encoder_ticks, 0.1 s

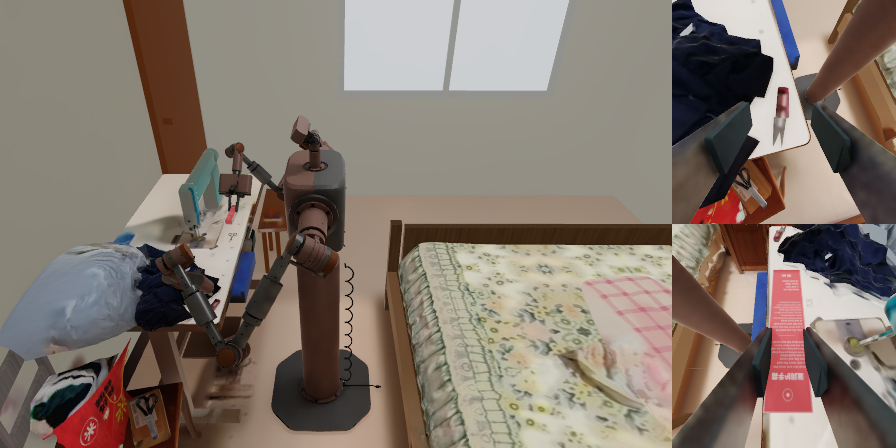R joints 132 -64 -89 -98 82 119 -48, 391 -262 898, 4 70 -71, 100 -3 2, 24. L joints -123 -62 116 -119 -80 106 42, 393 258 874, -13 -56 -82, -97 23 0, 50. Camera -89 1465 1930, 1 -84 -54, -100 -1 0
3551,1317,1039,928,2978,3404,1501,24,647,1344,3369,694,1136,3252,2528,50

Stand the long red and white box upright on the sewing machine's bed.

3557,1334,1015,919,2964,3378,1446,24,657,1346,3369,681,1144,3247,2526,49
